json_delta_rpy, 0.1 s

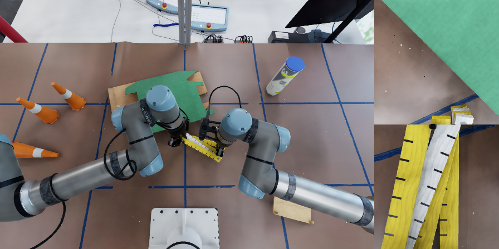R 375 -160 32, 1 -1 -100, 96 -29 1, 21. L 397 0 60, -12 -20 -97, 87 -49 -1, 21. Camera 188 -8 796, 35 -1 -94, -2 -100 1

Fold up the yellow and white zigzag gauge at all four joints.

{"right": {"position": {"x": -0.1, "y": -0.1, "z": -0.5}, "grip": 0.00}, "left": {"position": {"x": 0.4, "y": -0.1, "z": -0.5}, "grip": 0.00}}
